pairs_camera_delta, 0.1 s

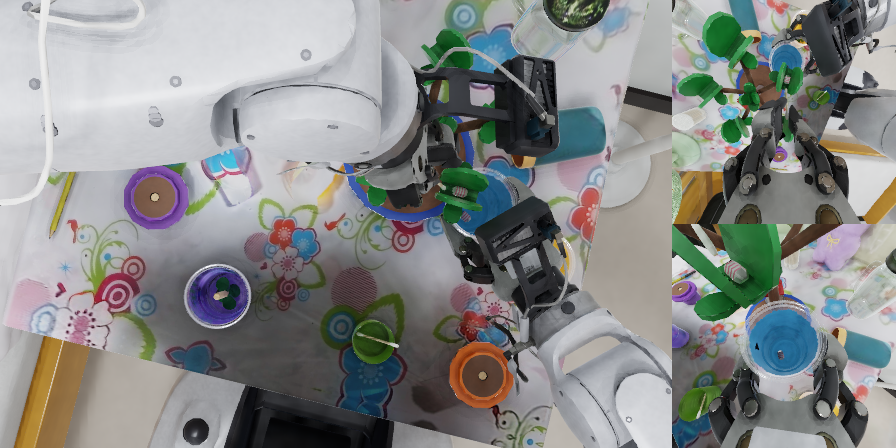R 156 -24 724, -45 -75 48, 87 -49 5, 75. L 82 -46 578, 39 17 90, 0 98 -19, 3. Camera 849, 2 -6 -100

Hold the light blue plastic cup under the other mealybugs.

R: position x=+0 y=+0 z=+0 rotation rx=+0.0 ry=-0.1 rz=-0.1 grip=-7 | L: position x=+10 y=+1 z=+4 rotation rx=+0.0 ry=+0.1 rz=-0.2 grip=-3
